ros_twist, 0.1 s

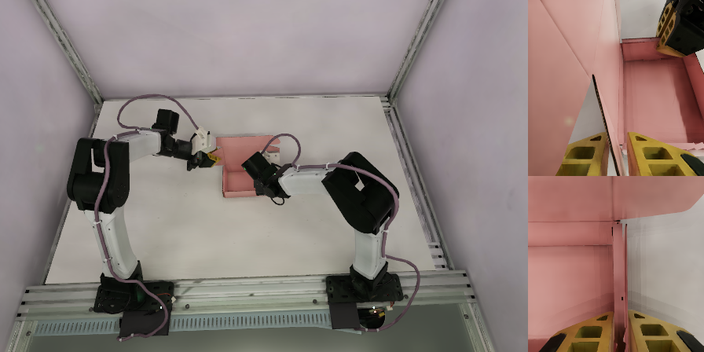R 340 -67 30, 58 0 -82, 1 -100 1, 6. L 396 95 93, 8 -86 -51, -99 -3 -10, 9. Camera -179 -23 900, 53 -3 -85, -4 -100 1

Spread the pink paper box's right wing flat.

right_twist: {linear: {x: 0.000, y: 0.000, z: 0.000}, angular: {x: 0.00, y: 0.00, z: 0.00}}
right_gripper: {position: 0.000}
left_twist: {linear: {x: 0.000, y: -0.002, z: 0.004}, angular: {x: 0.00, y: 0.02, z: -0.02}}
left_gripper: {position: 0.008}
